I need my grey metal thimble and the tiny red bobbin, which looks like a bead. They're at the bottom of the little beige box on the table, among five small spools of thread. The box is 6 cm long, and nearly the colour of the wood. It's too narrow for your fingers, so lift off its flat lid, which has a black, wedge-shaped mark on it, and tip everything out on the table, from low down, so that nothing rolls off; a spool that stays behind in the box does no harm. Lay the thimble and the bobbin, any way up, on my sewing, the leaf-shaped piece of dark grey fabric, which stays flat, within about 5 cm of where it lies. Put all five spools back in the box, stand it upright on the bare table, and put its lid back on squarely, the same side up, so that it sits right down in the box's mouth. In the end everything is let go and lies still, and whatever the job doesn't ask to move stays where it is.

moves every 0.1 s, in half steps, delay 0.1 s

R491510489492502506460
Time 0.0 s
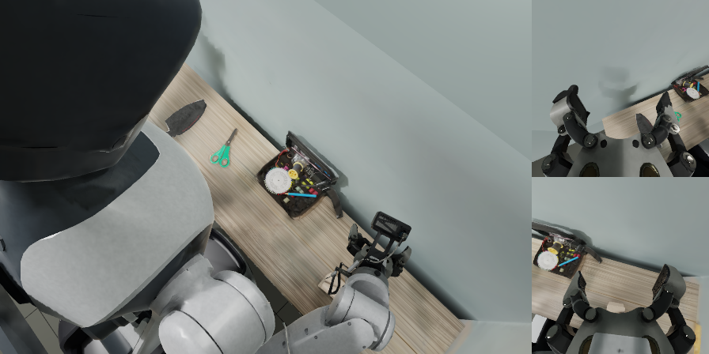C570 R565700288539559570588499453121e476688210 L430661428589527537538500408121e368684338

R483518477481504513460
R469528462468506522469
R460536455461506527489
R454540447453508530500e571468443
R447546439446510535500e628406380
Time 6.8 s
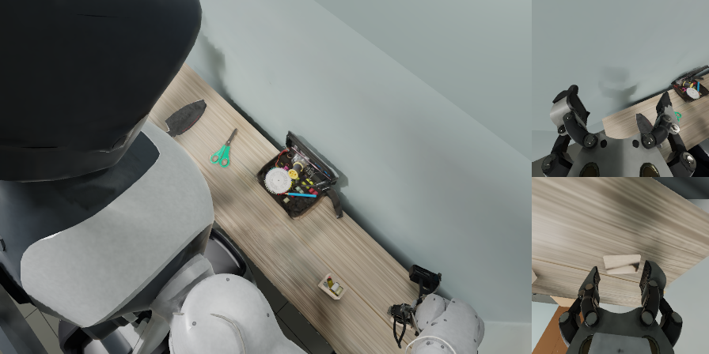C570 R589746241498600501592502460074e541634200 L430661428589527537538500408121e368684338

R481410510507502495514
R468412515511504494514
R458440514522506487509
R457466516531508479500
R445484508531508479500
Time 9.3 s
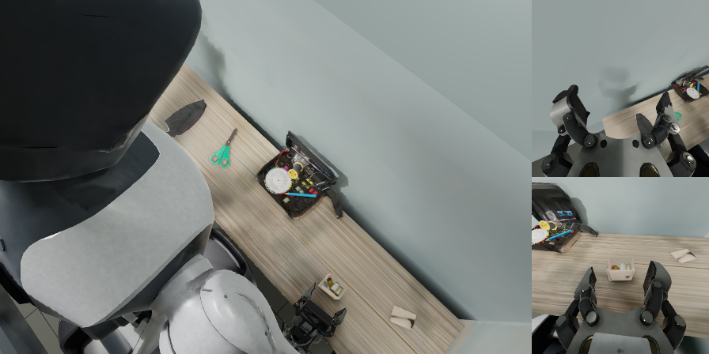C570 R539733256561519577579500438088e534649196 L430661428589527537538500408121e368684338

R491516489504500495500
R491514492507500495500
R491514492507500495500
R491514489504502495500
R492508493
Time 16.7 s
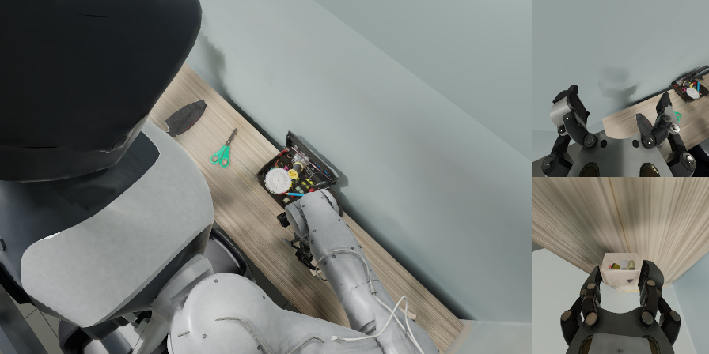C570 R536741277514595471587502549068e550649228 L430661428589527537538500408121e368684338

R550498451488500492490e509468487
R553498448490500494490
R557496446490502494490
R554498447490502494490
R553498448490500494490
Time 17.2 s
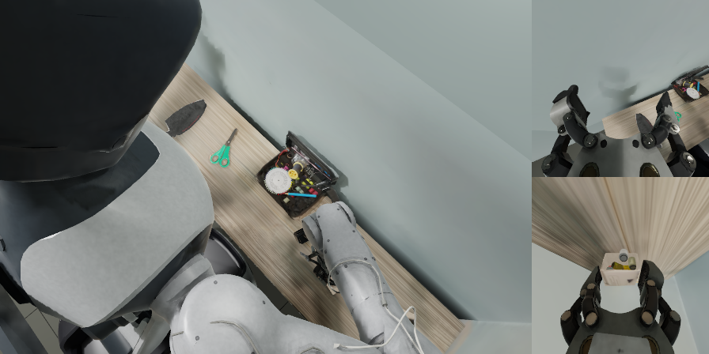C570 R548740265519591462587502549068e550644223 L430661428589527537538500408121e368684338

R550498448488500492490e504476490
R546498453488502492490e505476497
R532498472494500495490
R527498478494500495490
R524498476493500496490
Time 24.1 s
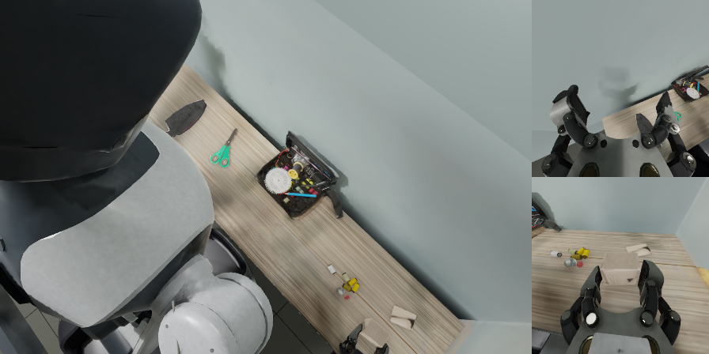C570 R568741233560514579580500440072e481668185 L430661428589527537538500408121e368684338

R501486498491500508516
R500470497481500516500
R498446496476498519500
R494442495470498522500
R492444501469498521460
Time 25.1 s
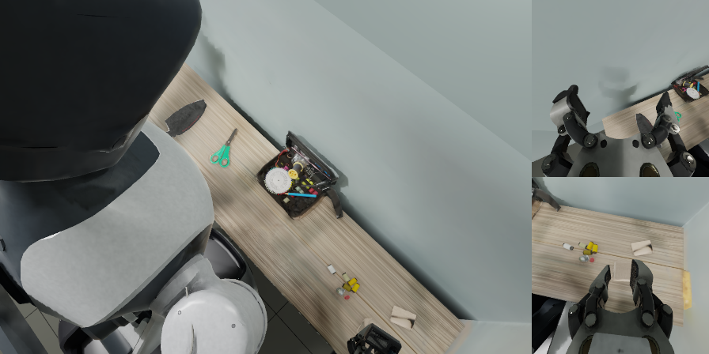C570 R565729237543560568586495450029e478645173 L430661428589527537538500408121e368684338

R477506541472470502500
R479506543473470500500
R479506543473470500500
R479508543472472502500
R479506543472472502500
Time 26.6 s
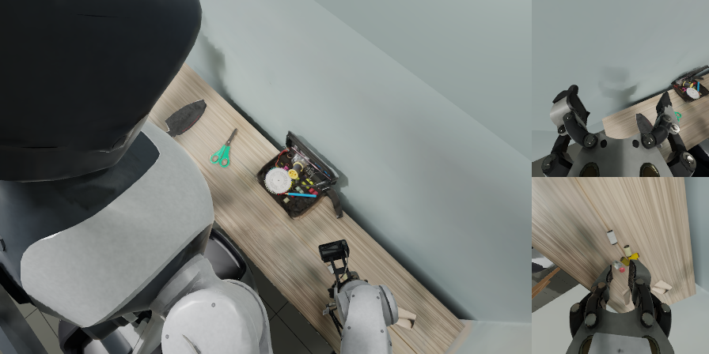C570 R549736265502598521595492529028e530631189 L430661428589527537538500408121e368684338

R485510532472470502500
R491508519482480500500
R491510513489488498500
R491514511492492501500
R490512512492490501500e520504535
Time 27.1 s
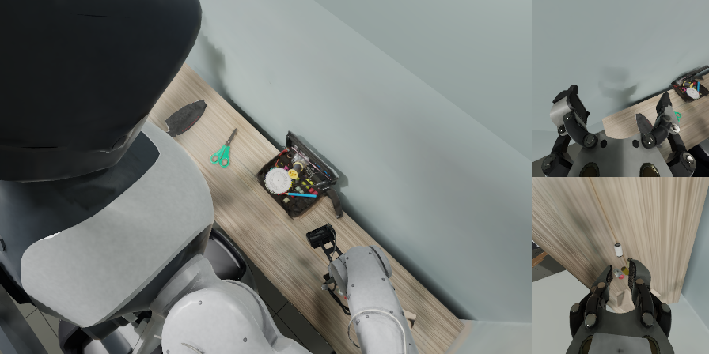C570 R546739270499600506590498544028e546626206 L430661428589527537538500408121e368684338

R495510512494492500500e513506527
R491508511496494502500
R492508509494496500500
R494508510494496500500
R495508512494494500500
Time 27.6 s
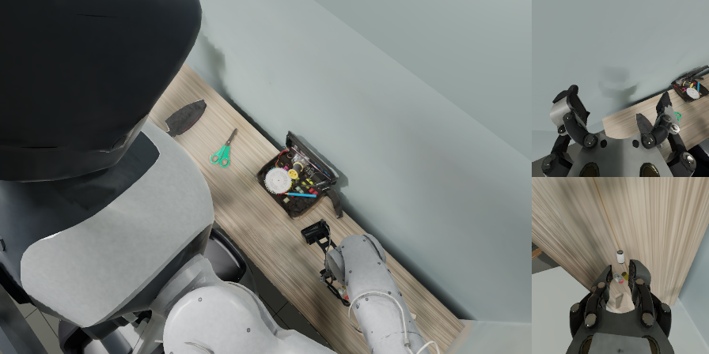C570 R545741273498600501588501548028e549626213 L430661428589527537538500408121e368684338

R498504506
hold
hold
hold
R500506500
R500510500
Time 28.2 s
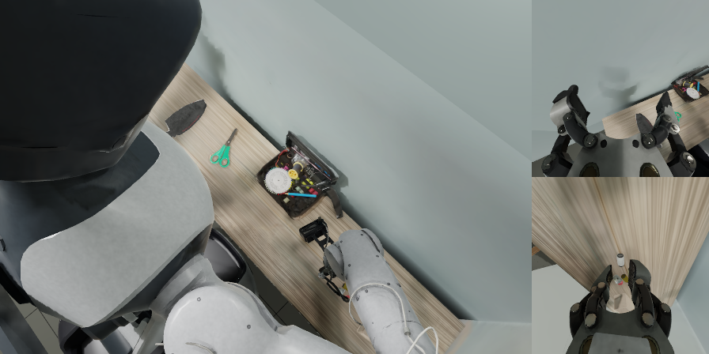C570 R544741273498600499587502549028e551626216 L430661428589527537538500408121e368684338

R500512497
R500512497
R500514497
R500512497
R500512497
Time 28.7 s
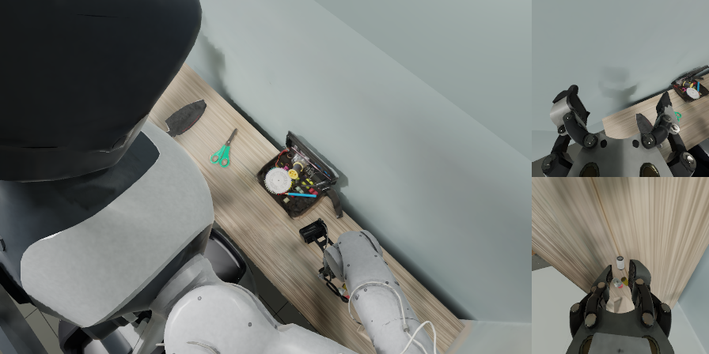C570 R545744273499600500587501549028e551627217 L430661428589527537538500408121e368684338

R500512497
R498514496
R497514497
R498512499
R500510497
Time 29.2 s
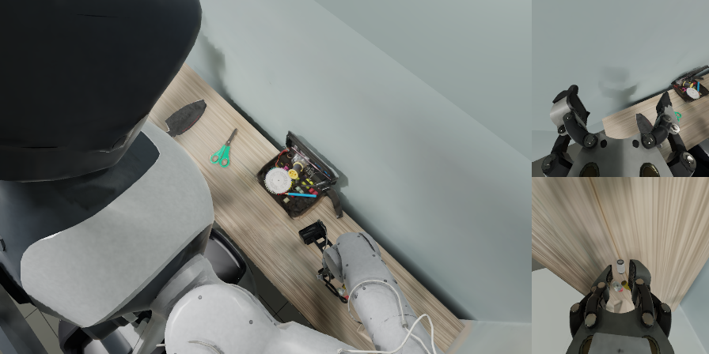C570 R545747273498600500587501549028e552628219 L430661428589527537538500408121e368684338

R500508497
R498508499
R498510499
R498510499
R500500500
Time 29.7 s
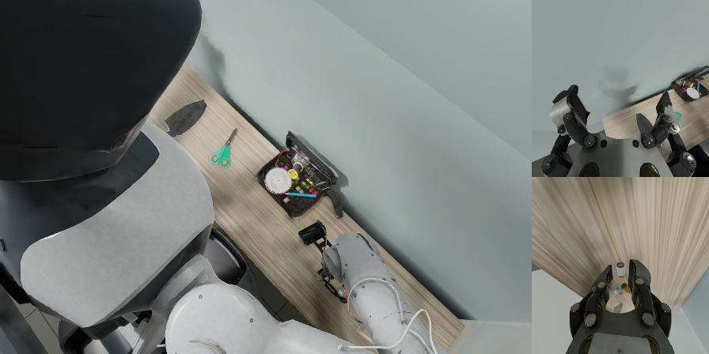C570 R545748273499600499587501549028e552629220 L430661428589527537538500408121e368684338

hold
R500498500
R500498500
R498498499
R498498499500500500473
R498496499500500500473
R500498497500500500485
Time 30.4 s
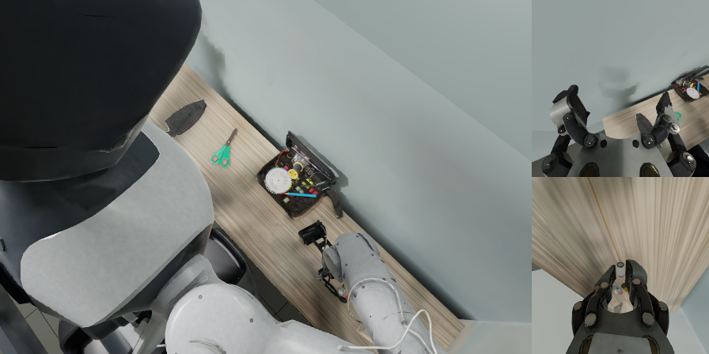C570 R545748273499600500587501549012e552628219 L430661428589527537538500408121e368684338

R498500499500500500490
R498500499500500500490
R500500500500500500490
R502468494
R506438490
R515446486503518500490
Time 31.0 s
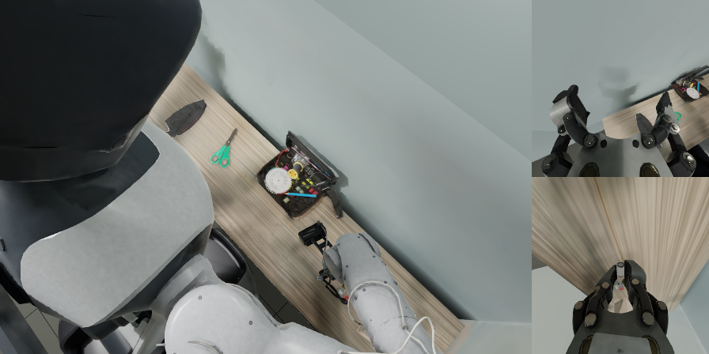C570 R545742271499600499587502550012e550628215 L430661428589527537538500408121e368684338

R520468480503534500490
R523484470500540500490
R523488467500538500490
R527488465501538498490
R529488464501538498490
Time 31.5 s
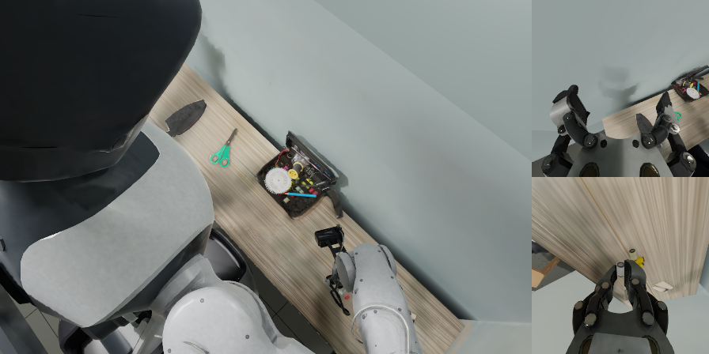C570 R549737264498600499598502521012e544627203 L430661428589527537538500408121e368684338

R529490464501538498490
R527490465501540498490
R526490464501540498490
R529488464500538500490
R529488464500538500490
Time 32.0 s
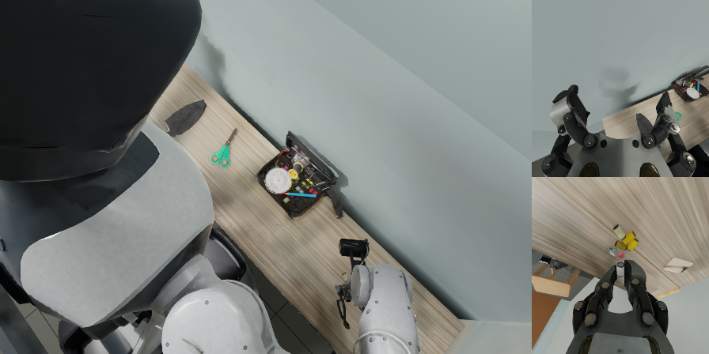C570 R555735255498600500599502487012e536629193 L430661428589527537538500408121e368684338

R530490465501538498490
R527492463501538498490
R527492463501540498490
R530494460501536498490e479496482
R528496461501530498490e485492487
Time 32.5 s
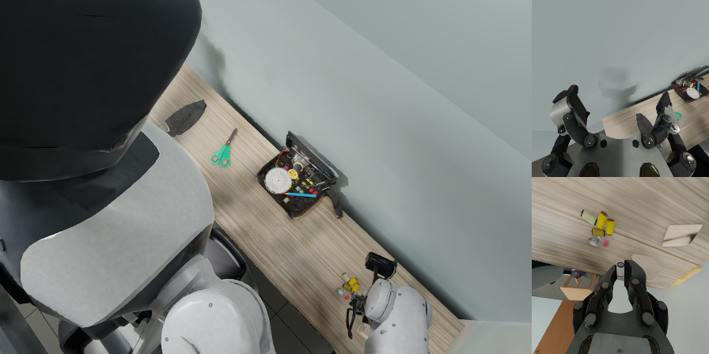C570 R562733245499600501589501454012e529631187 L430661428589527537538500408121e368684338

R521500460497522500490
R511502472499514502490
R513500482500510500490
R513502482500510500490
R514502483500510500490
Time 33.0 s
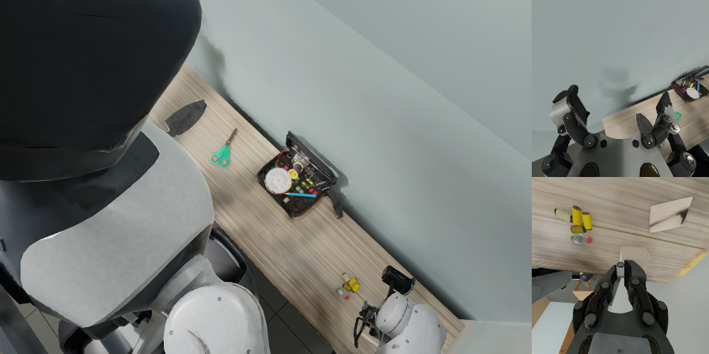C570 R565733239499600501583502444012e527630185 L430661428589527537538500408121e368684338

R512500486501508498490
R510500488501506498490
R509498489500506500490
R511498491500508500490
R511498491501508498490
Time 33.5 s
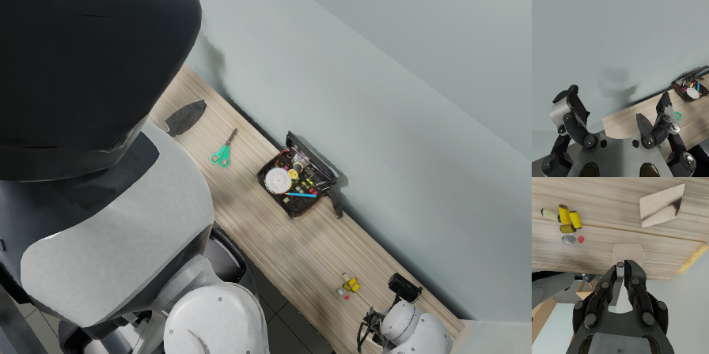C570 R567734236498600501580502440012e526631184 L430661428589527537538500408121e368684338

R509500492
R505500497
hold
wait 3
R502510501498504499490
R500524503498508499490
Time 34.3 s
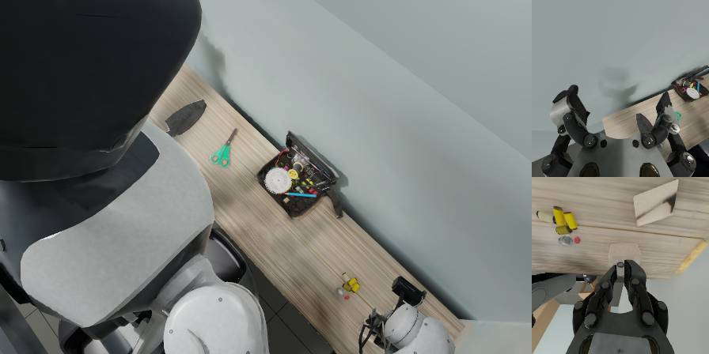C570 R568734236500600501577501437012e526631184 L430661428589527537538500408121e368684338

R496522502499504502514
R494512498499500502507
R495486506500492500500
R492466512499484502500
R488474532500464500508
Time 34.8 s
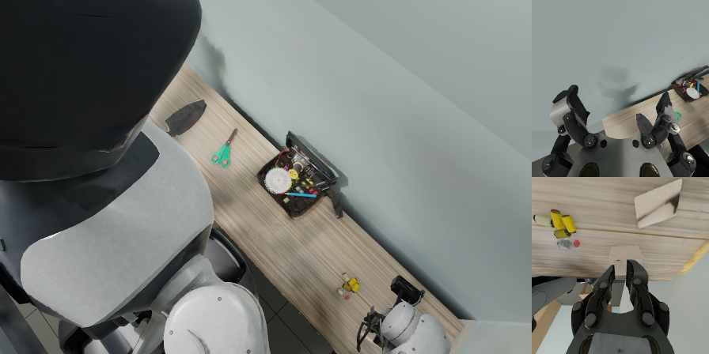C570 R567734236499600500580501440019e528630186 L430661428589527537538500408121e368684338

R485494548501448498508
R477508557502440501505
R474510557499438502500
R473512556499436502500
R471512557499436502500
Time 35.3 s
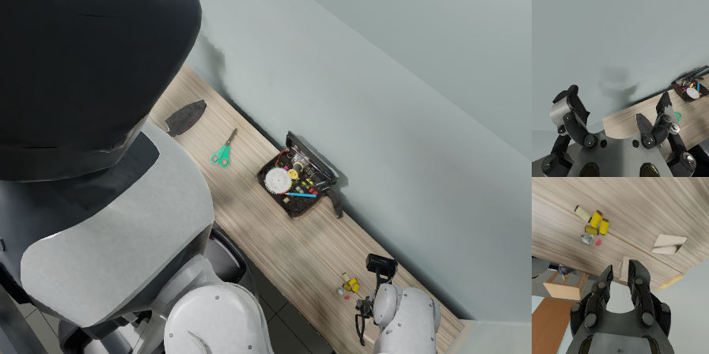C570 R563734250499600501599501487026e533630191 L430661428589527537538500408121e368684338

R473512553499436502500
R473512553499436502500
R475514547499440502500
R476514543500442500500
R478524544500454500500e527514539
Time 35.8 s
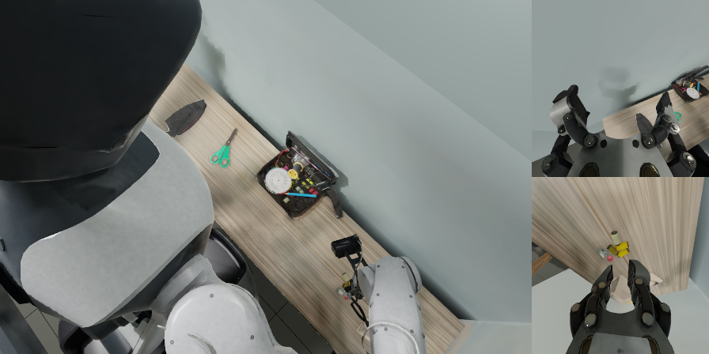C570 R558737262500600500591500540026e542629200 L430661428589527537538500408121e368684338

R475534547499466502500e529520549
R481526528499482502500
R489512506499494502500
hold
hold
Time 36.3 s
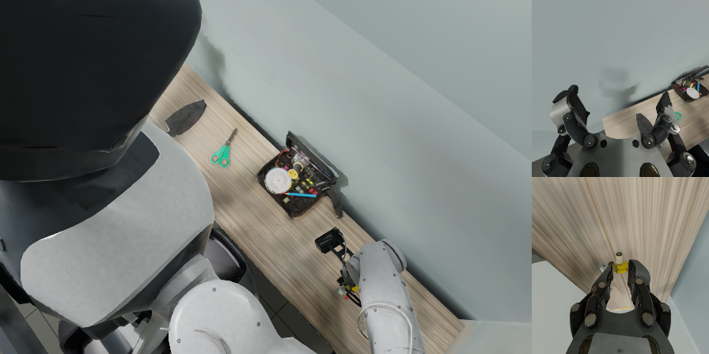C570 R555741268499600500585501553026e546631206 L430661428589527537538500408121e368684338

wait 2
R497504500
R497510500
R497512500
R496514499
R494514498
R494512498
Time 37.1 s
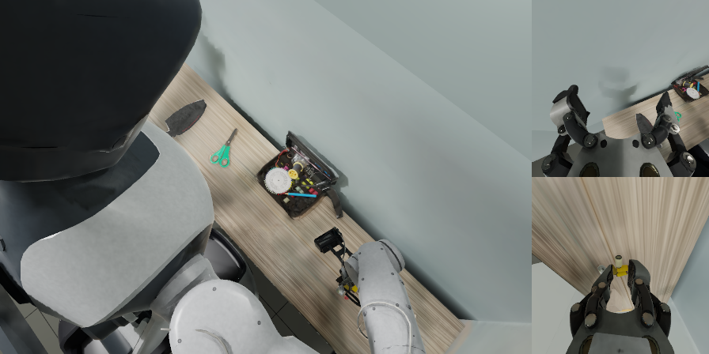C570 R555743268499600500585501553026e546632207 L430661428589527537538500408121e368684338

R495512496
R497512497
R498514496
R497514497
R497516497
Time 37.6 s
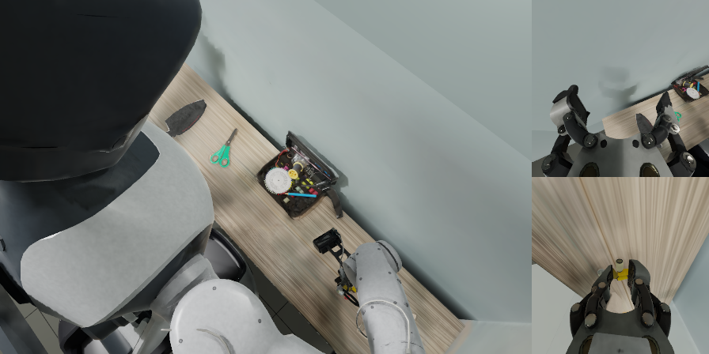C570 R555746268499600500585501553026e547633209 L430661428589527537538500408121e368684338

R497514497
R498510496497498500475
R498506496499498502475
R497506497499500502486
R498504496500500500490
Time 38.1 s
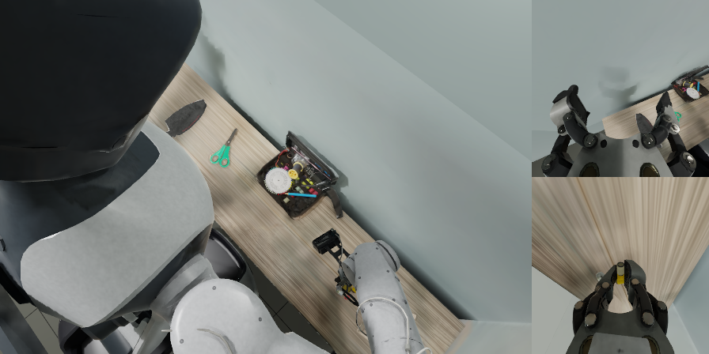C570 R555747268499600500584501554011e547633210 L430661428589527537538500408121e368684338

R498504496500500500490
R500500500500500500490
hold
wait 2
R502470494500502500490
R505438488500506500490
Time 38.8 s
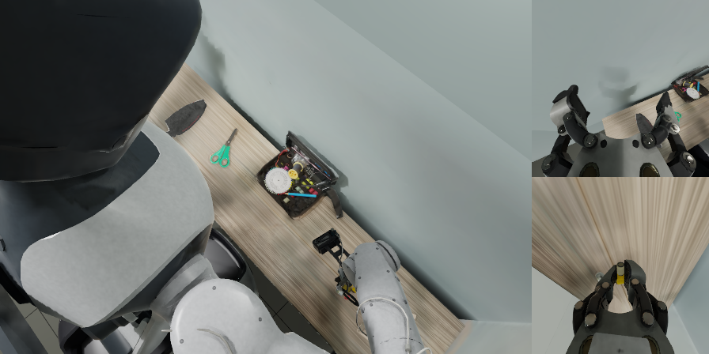C570 R554746267499600499584502554011e546633208 L430661428589527537538500408121e368684338

R515442476501530498490
R525462466501552498490
R529478448501562498490
R532482445501562498490
R530484441500564500490
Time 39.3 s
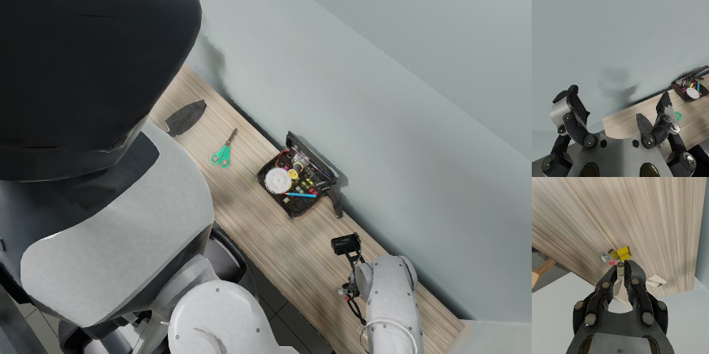C570 R559737258498600500599501515011e540630197 L430661428589527537538500408121e368684338

R533484441500564500490
R533484441501564498490
R534486439500564497490
R532490435500560500490
R535494432500554500490
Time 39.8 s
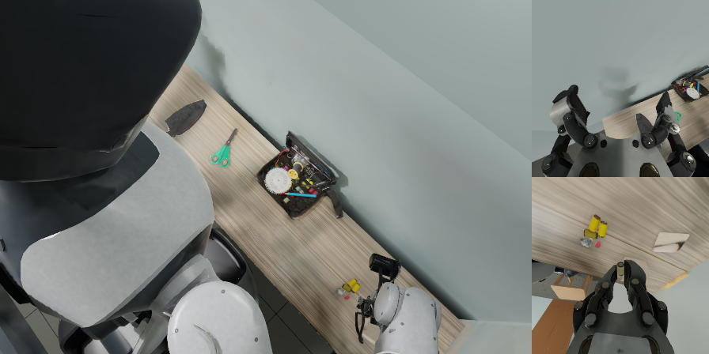C570 R566734244498600501591502459011e532628189 L430661428589527537538500408121e368684338

R536498431498544499490
R535500435498536499490e485486487
R521500463501520498490e494486495
R506502481
R497502495
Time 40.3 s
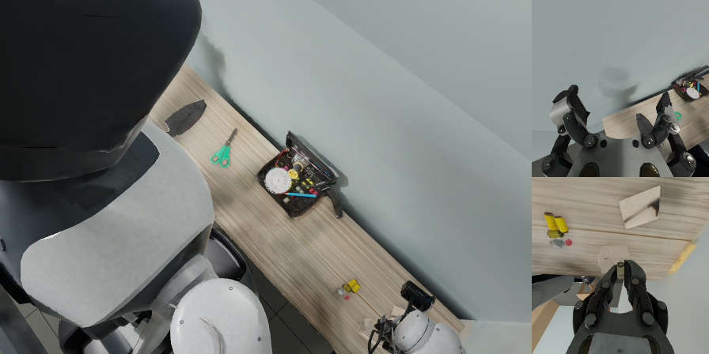C570 R572734232499600501578501438011e528627185 L430661428589527537538500408121e368684338

hold
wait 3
R500508500
R500514500
R498514499499500502514
R496508499499500502507
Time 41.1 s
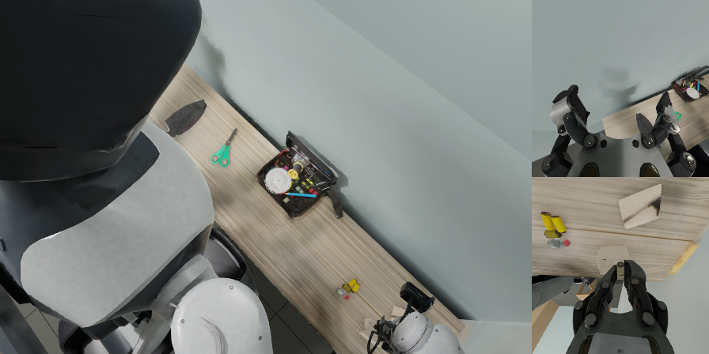C570 R572735232500600502578501438012e528627186 L430661428589527537538500408121e368684338

R492488512
R488470526
R479484564
R472508590
R462524602
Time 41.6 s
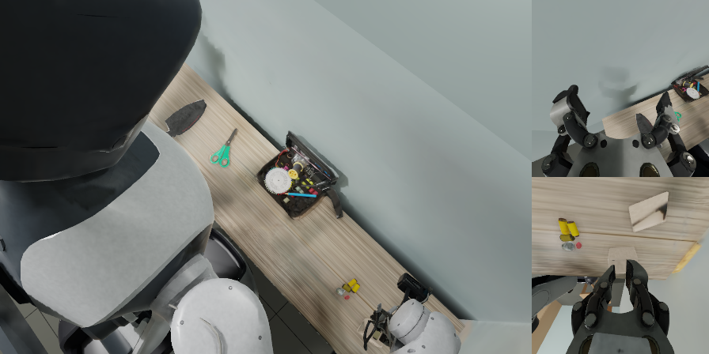C570 R569733242500600501577501436018e532628189 L430661428589527537538500408121e368684338

R459528599
R465536580
R469540566
R481526531
R489510509
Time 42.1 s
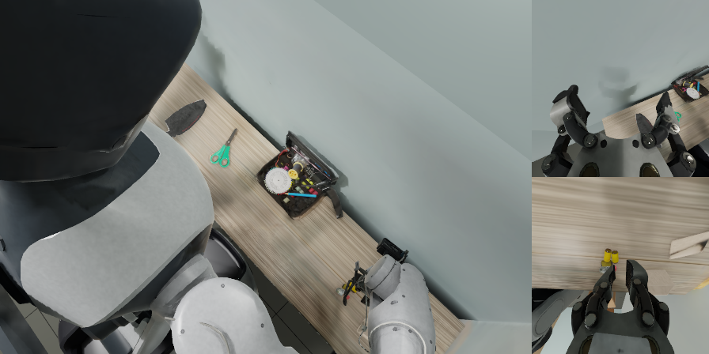C570 R562740261499600502578502438018e541631199 L430661428589527537538500408121e368684338

R498502499
R500502497
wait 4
R500506500
R499510502
R499512502
R499514502
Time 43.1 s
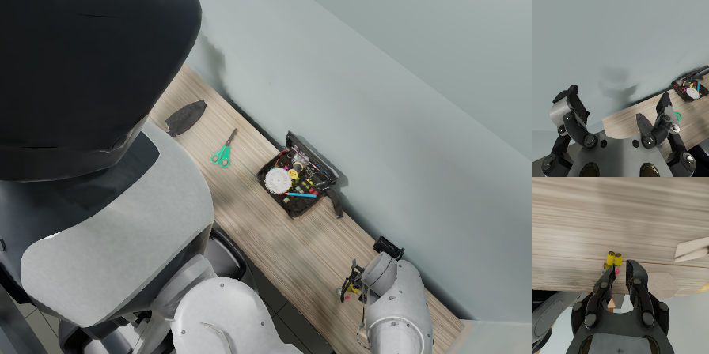C570 R562742260499600501578501438018e542632201 L430661428589527537538500408121e368684338

R499514502
R497512503
R499512502
R500512500
R498514499
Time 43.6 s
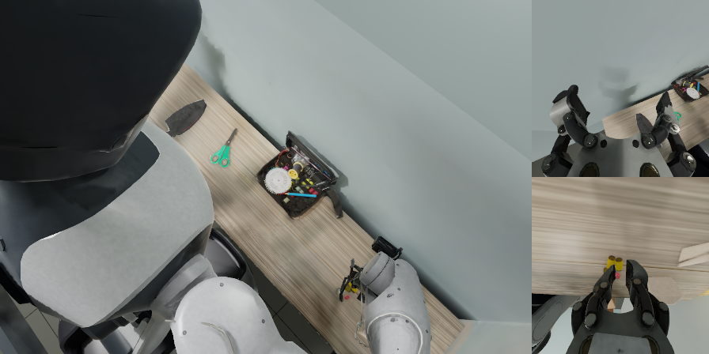C570 R562745261500600501578501438018e543633203 L430661428589527537538500408121e368684338

R497514500
R497514500
R500510500
R500506500500500500483
R499502502500500500483
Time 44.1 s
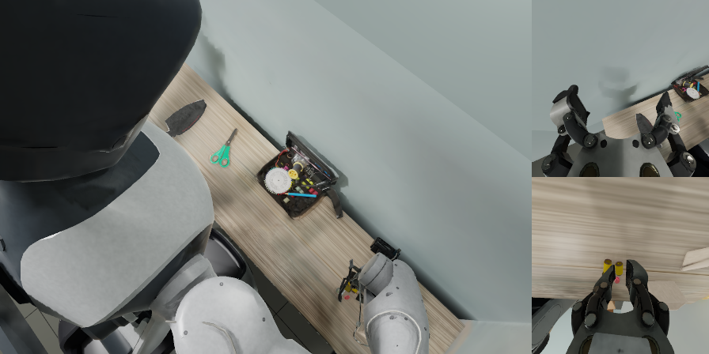C570 R562748261500600501578501438013e544633204 L430661428589527537538500408121e368684338

R497502500500500500489
R497502500500500500489
R500502500500500500489
R499502502
R500470497
R501440493
R516430461
R526438430
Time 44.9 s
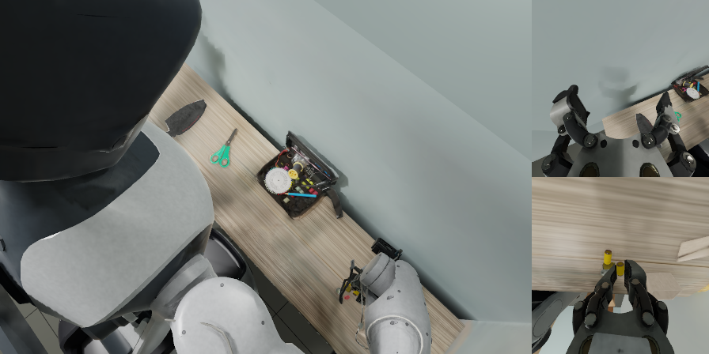C570 R562740258499600501579501439013e540631198 L430661428589527537538500408121e368684338

R530458407
R532470408
R528486416
R527496423
R517498456
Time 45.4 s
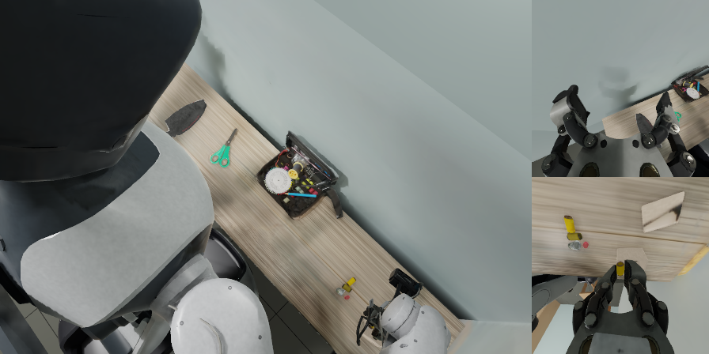C570 R568734237499600501579502439013e529627186 L430661428589527537538500408121e368684338

R507498482
hold
hold
R502510501
R502524501
R498522499499498502514
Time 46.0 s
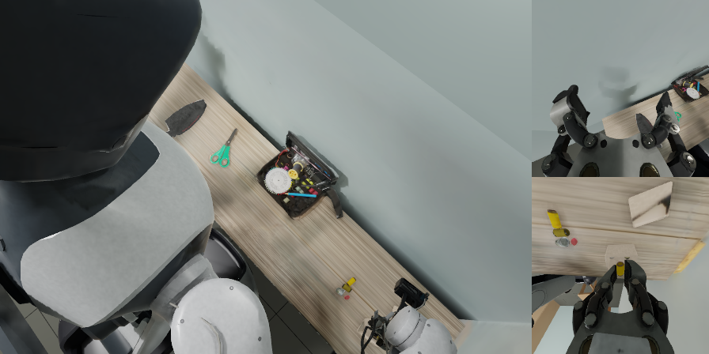C570 R569736235500600502578501438013e528627185 L430661428589527537538500408121e368684338

R498510499499498502507
R494486516500502500500
R488468532500506500500
R480480572502510501510
R473504598501512498510
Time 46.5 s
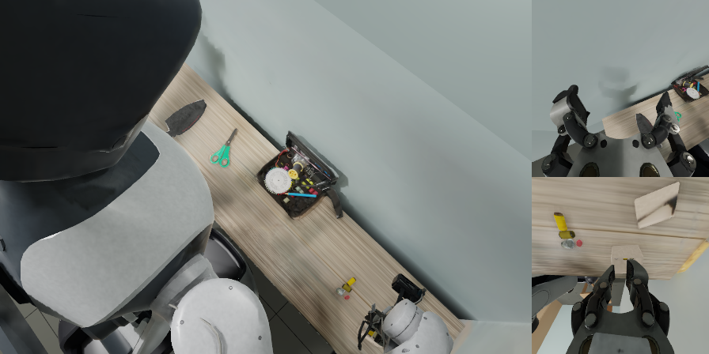C570 R567734240499600500575501433022e531628189 L430661428589527537538500408121e368684338

R464518612500510500507
R460522611502510501500
R468530592502506501500
R471538573500502503500
R483528535
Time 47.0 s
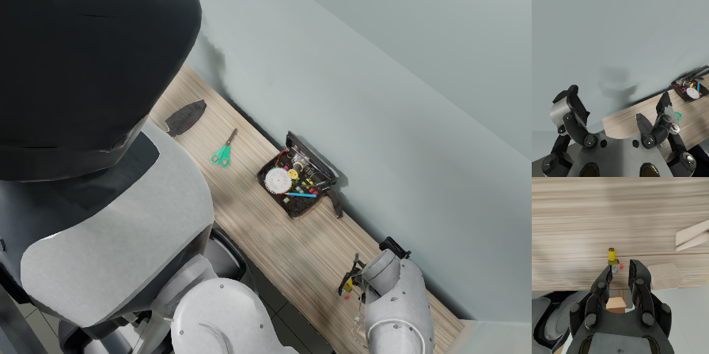C570 R559740265499600502568502427029e542631200 L430661428589527537538500408121e368684338

R491512511
hold
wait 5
R500504500
R500510500
R500512500
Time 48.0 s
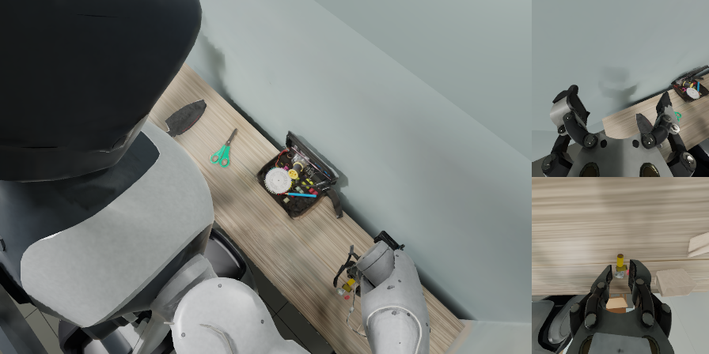C570 R559742266499600501568501427029e544633204 L430661428589527537538500408121e368684338

R499514502
R499514502
R497514500
R497508500
R497508500
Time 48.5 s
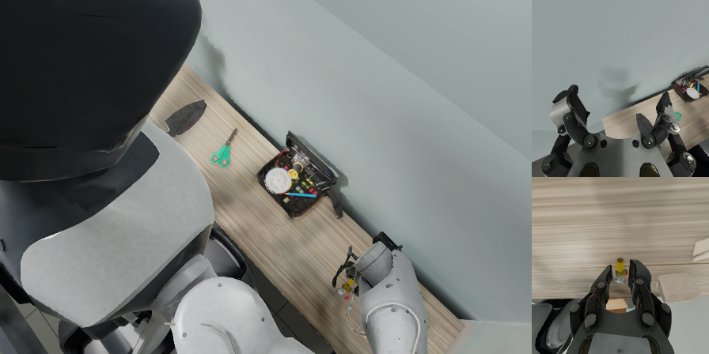C570 R559745266499600501568501427029e545634206 L430661428589527537538500408121e368684338

R499510502
R500512500
R500512500
R500512500
R497508500500500500472
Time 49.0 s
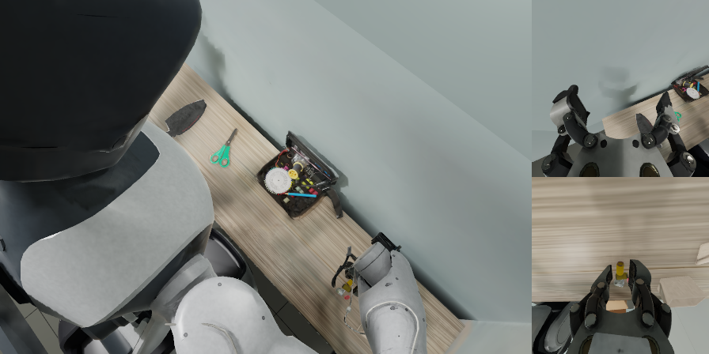C570 R559747266499600501568501427029e546634207 L430661428589527537538500408121e368684338

R497504500500500500472
R499502502500500500484
R499502502500500500490
R499502502500498500490
R499502502500498500490
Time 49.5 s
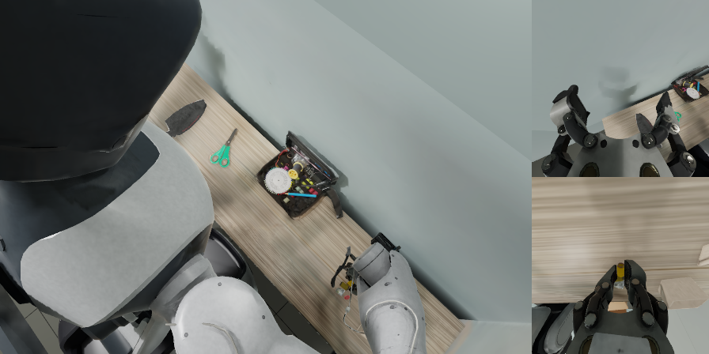C570 R559748266500600501568501427012e545634206 L430661428589527537538500408121e368684338

R500500500
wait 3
R502466491
R507430482
R526428446501492498490
R545444412504484498490
R547464387501488498490
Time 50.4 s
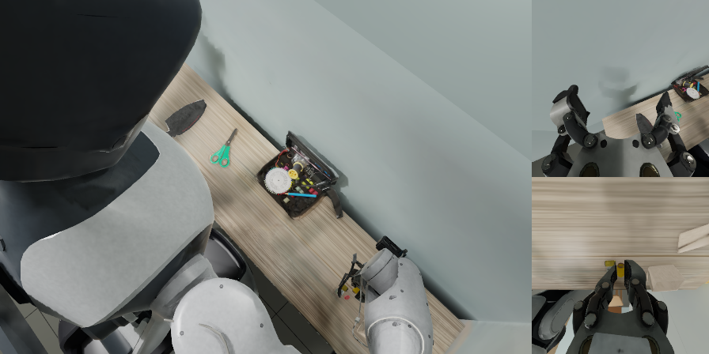C570 R562737255498600501575502433012e539630197 L430661428589527537538500408121e368684338

R547472387500490497490
R544486400500494497490
R540496411501498498490
R523500449
R510498479e497490497
